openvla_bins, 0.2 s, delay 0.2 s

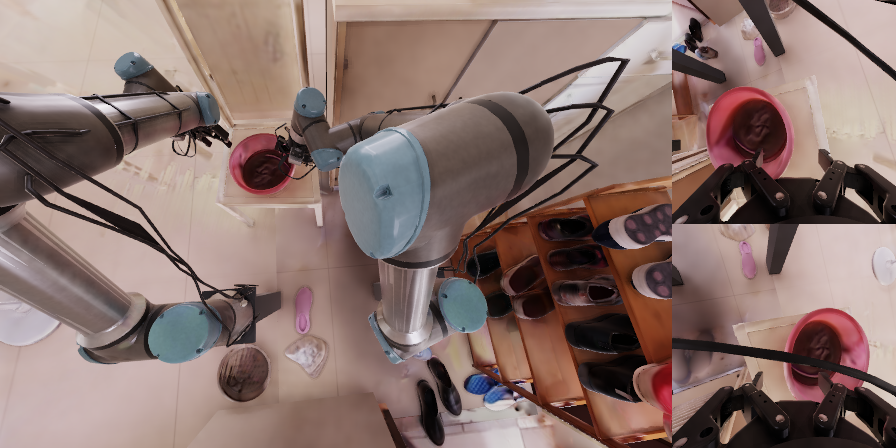R -153 -239 829, -30 18 94, -93 -26 -25, 87. L -430 -292 829, 23 30 92, -95 -12 28, 88. Camera 1320, 4 -25 -97

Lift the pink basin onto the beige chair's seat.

128 128 128 128 128 128 253 128 128 128 128 128 128 255
